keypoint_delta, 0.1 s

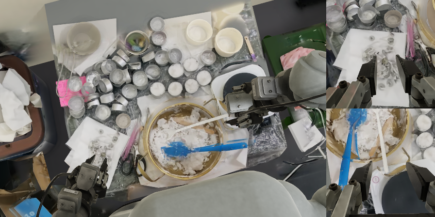R 150 1170 174, -42 91 -5, -14 -2 99, 48. L -154 1223 64, 17 77 61, 96 -1 -26, 25. Camera 1289, 0 99 15, 100 0 0

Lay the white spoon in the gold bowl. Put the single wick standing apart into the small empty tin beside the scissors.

R518491501494500496499498520 L500500500504500499496500501
